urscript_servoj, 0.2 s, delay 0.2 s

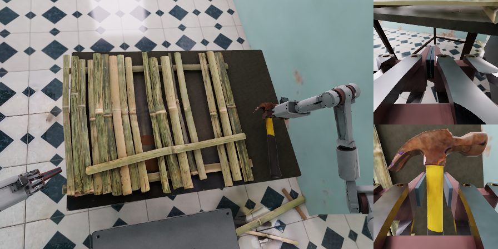R joints 136 -56 -109 -84 39 107 23, 553 -442 75, 24 -2 -97, -16 -99 -2, 25. L joints -92 -86 54 -79 -73 98 100, 450 382 -38, 42 -86 -30, -90 -43 -1, 1. Camera 256 90 873, 34 -21 -92, -15 -97 17
servoj([2.3774, -0.9822, -1.9058, -1.4725, 0.6803, 1.8611, 0.3952]) # right
rq_move(174) # right
servoj([-1.6120, -1.4967, 0.9485, -1.3853, -1.2788, 1.7117, 1.7454]) # left
rq_move(253) # left

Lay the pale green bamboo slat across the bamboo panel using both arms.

servoj([2.2966, -0.9843, -1.9353, -1.4155, 0.6524, 1.7237, 0.3762]) # right
rq_move(255) # right
servoj([-1.6256, -1.4959, 0.9400, -1.2878, -1.3158, 1.7038, 1.8123]) # left
rq_move(204) # left
